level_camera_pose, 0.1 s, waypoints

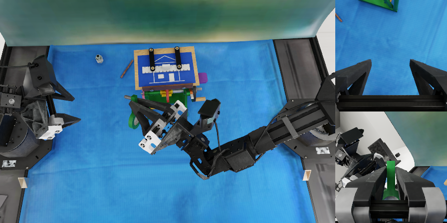R -65 482 203, -76 -20 61, 42 56 71, 12. L -240 549 219, 53 82 21, 38 -1 -92, 58. Camera 771, 0 93 36, 100 0 0
R484621301424480561542556571012 L440637305553582521538499408058

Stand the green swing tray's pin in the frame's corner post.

R483623304428487569552555565000 L441636305553582522538500407058
